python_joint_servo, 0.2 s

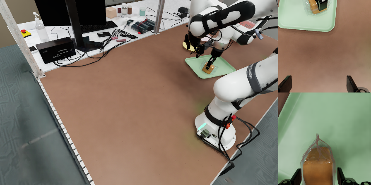R joints 40 44 27 -95 -25 133 67, 296 77 55, -1 -1 -100, 19 -98 0, 62. L joints -16 -28 -3 -155 -24 127 100, 338 351 253, -7 -30 -95, -97 25 0, 89. Camera -44 1165 767, 47 -48 -75, -63 -77 10
right.servo_j([0.692, 0.769, 0.463, -1.663, -0.441, 2.318, 1.173])
right.gripper.move(0.062)
left.servo_j([-0.287, -0.483, -0.052, -2.699, -0.411, 2.209, 1.744])
left.gripper.move(0.089)

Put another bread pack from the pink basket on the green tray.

right.servo_j([0.652, 0.666, 0.504, -1.717, -0.401, 2.270, 1.154])
